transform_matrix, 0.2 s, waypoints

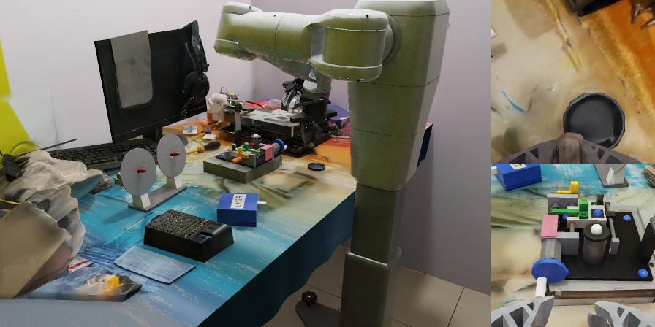R 385 -236 169, 4 83 -56, 100 -6 -1, 26. L 261 -155 87, 14 -15 -98, -56 -83 5, 10. Camera -335 999 522, 55 -75 -36, -81 -59 -1
right matrix: 0.037 0.998 0.044 0.385 0.559 -0.057 0.827 -0.236 0.828 -0.006 -0.560 0.169; gripper: 0.026
left matrix: 0.818 -0.557 0.143 0.261 -0.538 -0.829 -0.153 -0.155 0.204 0.048 -0.978 0.087; gripper: 0.010

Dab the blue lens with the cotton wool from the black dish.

right matrix: 0.036 0.998 0.044 0.385 0.559 -0.056 0.827 -0.236 0.829 -0.005 -0.560 0.169
left matrix: 0.817 -0.558 0.148 0.288 -0.537 -0.829 -0.159 -0.119 0.211 0.050 -0.976 0.117; gripper: 0.005
